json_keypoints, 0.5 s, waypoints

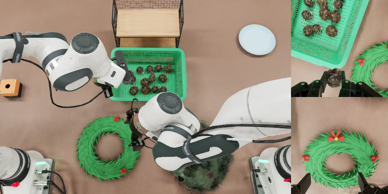R 108 88 142, -8 41 -91, -98 -19 0, 89. L 286 168 185, 4 -2 -100, -95 -31 -3, 31. Camera -83 5 1051, 36 1 -93, -1 -100 -2
{"right": {"points": [117.1, 39.4, 251.1, 161.4, 98.3, 141.9, 54.4, 77.9, 141.9]}, "left": {"points": [281.4, 170.3, 305.3, 261.9, 160.2, 184.6, 310.6, 175.9, 186.3]}}

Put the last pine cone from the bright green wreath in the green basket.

{"right": {"points": [116.8, -11.6, 290.7, 161.2, 46.5, 181.1, 54.3, 25.2, 180.7]}, "left": {"points": [354.0, 118.8, 265.8, 344.5, 116.9, 145.7, 364.3, 120.9, 145.8]}}
